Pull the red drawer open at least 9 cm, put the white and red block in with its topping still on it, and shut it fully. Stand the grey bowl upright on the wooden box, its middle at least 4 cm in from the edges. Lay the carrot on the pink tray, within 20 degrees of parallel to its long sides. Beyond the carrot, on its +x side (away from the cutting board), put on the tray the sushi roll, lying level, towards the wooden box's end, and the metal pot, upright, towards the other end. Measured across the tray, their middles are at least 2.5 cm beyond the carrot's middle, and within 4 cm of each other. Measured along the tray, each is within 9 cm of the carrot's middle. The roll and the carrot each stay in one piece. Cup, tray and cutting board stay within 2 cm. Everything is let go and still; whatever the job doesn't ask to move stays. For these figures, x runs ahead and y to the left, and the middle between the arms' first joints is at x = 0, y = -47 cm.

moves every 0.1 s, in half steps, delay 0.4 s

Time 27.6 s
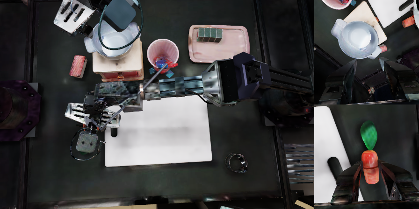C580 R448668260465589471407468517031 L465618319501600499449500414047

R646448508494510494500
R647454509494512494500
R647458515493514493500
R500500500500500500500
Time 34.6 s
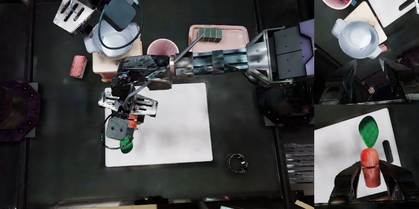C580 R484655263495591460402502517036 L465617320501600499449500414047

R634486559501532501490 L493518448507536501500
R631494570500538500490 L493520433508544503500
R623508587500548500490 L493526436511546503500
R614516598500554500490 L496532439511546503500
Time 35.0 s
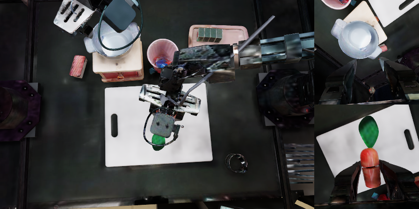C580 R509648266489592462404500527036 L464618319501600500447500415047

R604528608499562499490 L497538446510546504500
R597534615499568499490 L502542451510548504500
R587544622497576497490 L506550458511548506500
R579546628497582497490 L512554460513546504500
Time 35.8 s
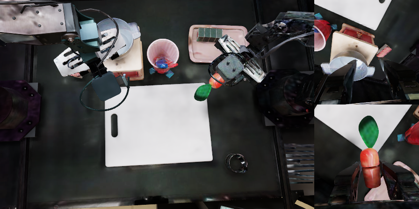C580 R548650298467591477438498579036 L466630300500599511410505456047

R546534570496550499490 L518564493508528509500
R535530550494536497490 L516552496507522507500
R521522524494520497490 L506530497504514504500
R514518511494510497490 L499518496501508504500
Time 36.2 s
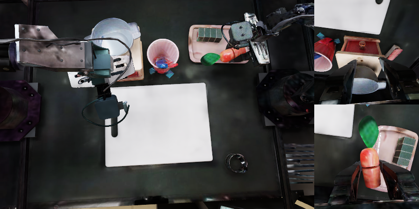C580 R560656319458591495482497598036 L470641295501598517402504480047

R511516503494506497490 L496510499
R508514503494506497490 L494508497
R510514501496504496490 L493508499
R508514503496504496490 L494506497
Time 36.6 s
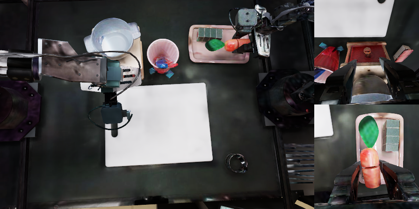C580 R564659327457590503500497600036 L473648295501598520400502492047

R507510501 L494506497
R504508501 L496504499
R503504500
hold
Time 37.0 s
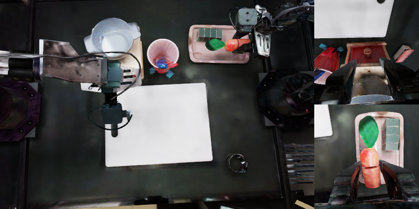C580 R565659327457590502501498600036 L473649295500598520400502492047

hold
hold
hold
hold
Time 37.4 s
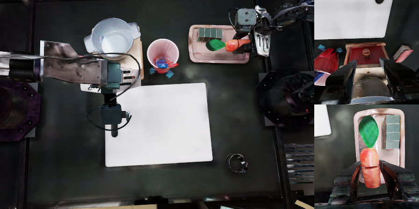C580 R565660327459591502502499600036 L472650294499598520400501493047

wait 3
R500518500 L501512507514500500500
R501538499 L500524511528500500500
R499552499 L500542517547500502500
R494554497 L501550521558502505500
R493548499 L500548523545502503500
R492542497 L501542521528502503500
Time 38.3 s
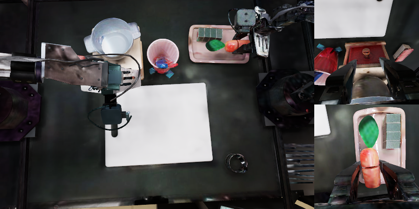C580 R566663327459591502502499600036 L472651296499596528400501492047

R493526493 L501534518513500501500
R494512494 L499530516506500500500
R496504493 L499518510
R497502494 L500508508
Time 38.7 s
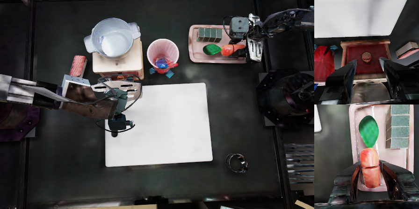C580 R565672328459591502503499600036 L472660298497585552400500493047

R499502493 L499500507
R497500494 L499498507
R499500496500498500514 L497498508501496499466
R499500496500498500514 L499498507501496499466
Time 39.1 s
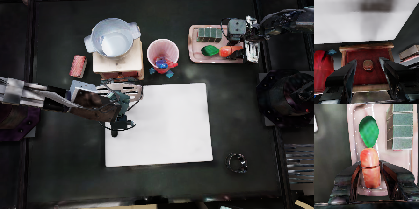C580 R565673328459591503504499600036 L472664299497584554400500495047

R500500497500498500511 L500498506501498499478
L499500504500498500495
L500498503
L499500504
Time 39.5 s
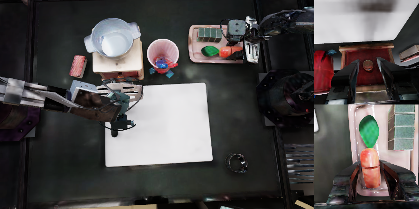C580 R564674327459591502503499600047 L472664300497584554400500494018

L499500504
R504482499 L500500503500500500506
R510462501
R516438496501498501500
R518420499
R516430487497510497493 L500498483
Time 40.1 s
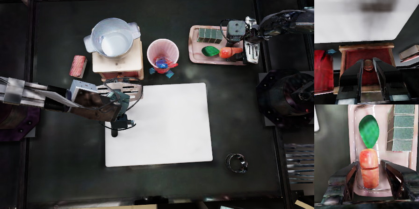C580 R565673327459591501502499600049 L472664300497584554400500494017

R511446477490520493493 L502498462
R506464458485528487495 L500498438
R500474443485528484500 L506498415499502499500
R498480432486526483500 L509498404
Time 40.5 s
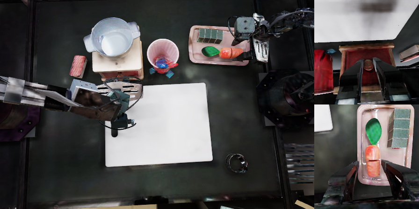C580 R568662323459591500503502600047 L472664300497584554400500493017

R499486428486524483500 L510496402
R500490424489520483500 L512496404
R502490422490518482500 L510496405
R500490424494516480500 L509496418
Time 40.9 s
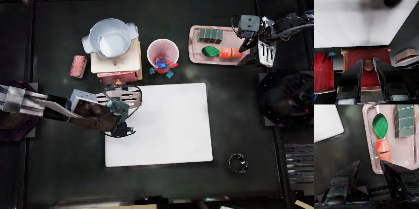C580 R568657313467594496523512597042 L471664291495583555400500492017

R500492424497514480500 L510496431
R498490426500512483500 L509496455
R493484428503512486500 L509496472
R490482428506512489500 L507496479
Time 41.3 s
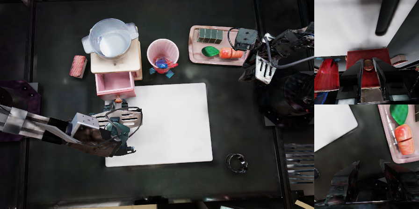C580 R569656297478597492538516591042 L471664277495584555400500492017

R489482426507510490500 L509496480
R488484425509510492500 L509496480500504497528
R488484425511512492500 L509496480499504499528
R488484422513514496500 L507480473499504499518
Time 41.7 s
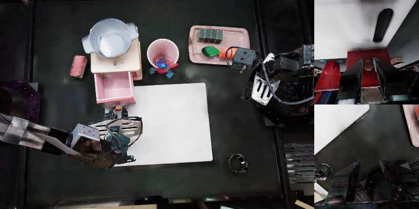C580 R570655283488599493548512587042 L471664274495584555400499491017

R488486422514518497500 L504466473
R486484421514520500500 L489444458497506500500
R485484419514522503500 L476426445494512503500
R488486419514526506500 L435442449483530508517
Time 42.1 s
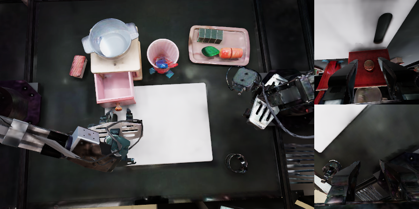C580 R571653269495600499557504582042 L472663271496584555400500492044

R488484416514528509500 L397472461474546514517
R485484416514530511500 L374496498472546517510
R488486416513532513500 L367508525470544518500
R488486416511534514500 L377512560472526514500
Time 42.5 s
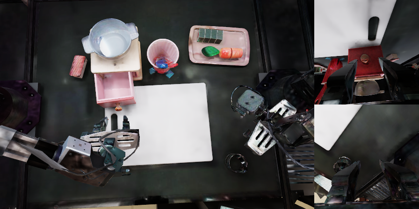C580 R571652255496600508569497572042 L467655263497585552400496500052

R486484415511534517500 L385516583474510511500
R486486429510528516500 L402520603476496507500
R489486443506522514500 L410522611475488506500
R487490467501514510500 L436522623473482501500
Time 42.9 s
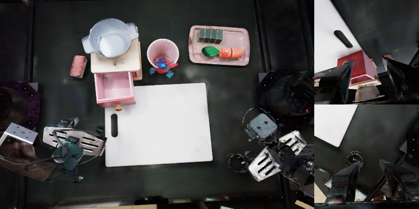C580 R571650240494598517583495555042 L446654264501593536405490529061

R487490484500506506500 L455520628473478498500
R487492493 L480520622477482497500
R489492494 L498518609482486493500
R489492494 L507514575486494494500
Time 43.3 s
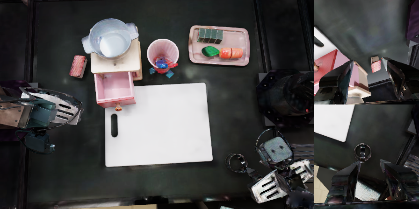C580 R571650230491597523591498542042 L432655284499598521404493528061

R489492494 L512508555492496494500
R492496497 L510508527494498497500
R494496500 L506508511
L501506504
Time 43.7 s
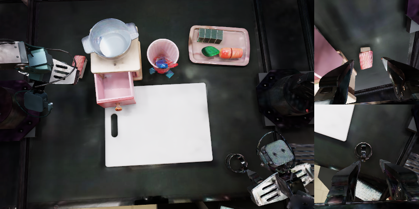C580 R570649230491597523591498542042 L431657304502600509402500521061

L499506501
L500504503
L499504501
hold
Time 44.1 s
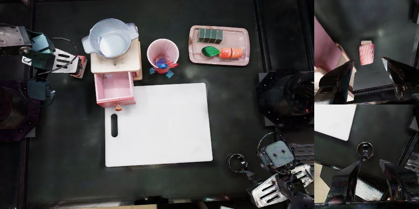C580 R569649229490597523591500542042 L432657307504600508402502520061

hold
hold
hold
R490518499 L503512506514502494500
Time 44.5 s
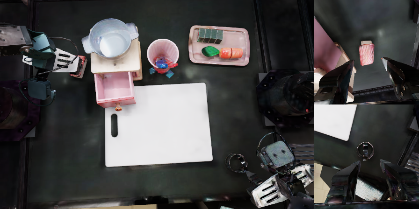C580 R569649229490597523591500542042 L432658307503600507402502520061

R479536501 L501524510528504489500
R480552503 L501538513547506485500
R486560511 L503544514560508481500
R494556511 L506548509541510487500
R499552513 L506548506518514496500
R503534509 L497546508504508501500
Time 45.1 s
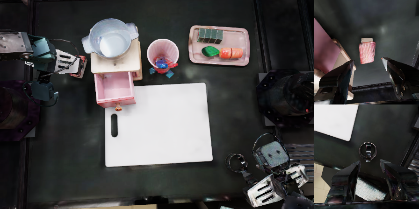C580 R567652229489597522591501541042 L433660309507598518402504518061

R504518507 L493542507
R504510507 L490530501
R506508509 L490516499
R506508509503500500460 L489510497
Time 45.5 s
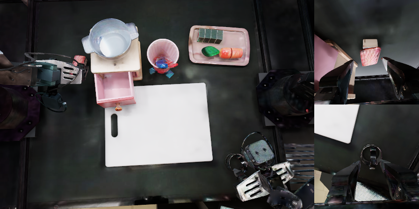C580 R565661229489597522591501541042 L435669312516591538403507523061

R506506509503500500460 L490506499
R504504504501498499472 L489506497
R503502500500498500491 L489506497
R501502501500500500491 L490506496
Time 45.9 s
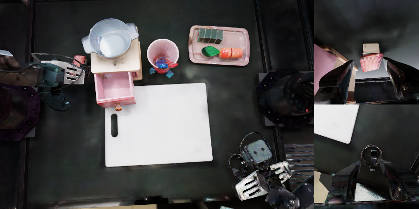C580 R565661230489597522591501541028 L435671312516591538403507524061

R501502501500500500491 L496502499
L497502500501498501466
L499500499500500500466
L499500499500500500479
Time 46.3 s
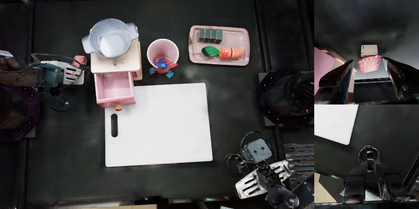C580 R565661230489597523591501541010 L434672312515591538403506524061

L500500500500500500492
L500500500500500500492
L501500499500500500492
hold
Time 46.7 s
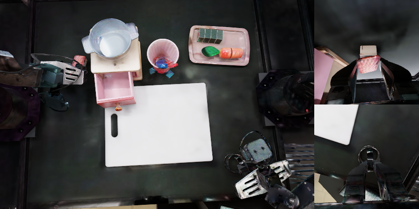C580 R565661230489597523591501541010 L433672312515591539403506523036

hold
R503480497
R504460496
R507430510499492496491 L500480494
R507406518494482494491 L496462490
R507416567490466487491 L497430480500502500490
R505432605485452482491 L502408473500504497490
R506452637485454482491 L507404462490502493490
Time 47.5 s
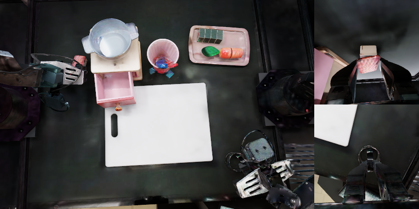C580 R566657232491596525590498543010 L433672312514591538403506522036

R511460644483458483491 L512410452477500489490
R515464646483466489491 L522420445468498487490
R515464643482474493491 L529426441462496487490
R515466643483488497491 L540432441460498491490
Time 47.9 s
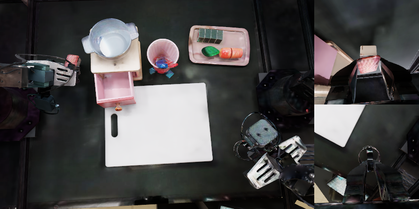C580 R567646245494598518577493564009 L431661308514592537403505525036

R512468643484500501491 L550436445460498494490
R512474646486506506491 L562440449463498500490
R512478646487508510491 L570444451465498501490
R511488647493498516491 L577448455467496504490
